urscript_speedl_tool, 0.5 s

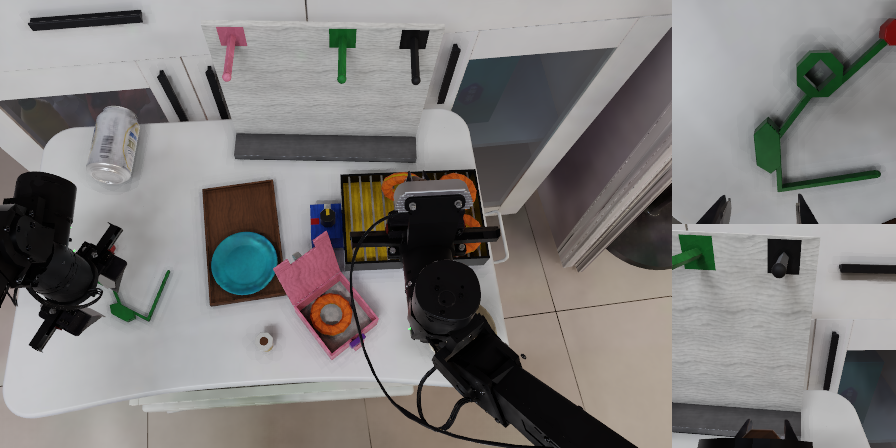R 100 569 288, -4 11 99, 100 0 4, 16. L -314 693 169, 0 100 -1, 44 1 90, 35. Camera 761, 0 93 38, 100 0 0

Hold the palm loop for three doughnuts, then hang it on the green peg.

speedl(in_tool([0.014, -0.001, -0.016, 0.00, 0.07, 0.00]), a=5) # right
rq_move(255) # right
speedl(in_tool([0.000, 0.000, 0.000, 0.00, 0.00, 0.00]), a=5) # left
rq_move(155) # left
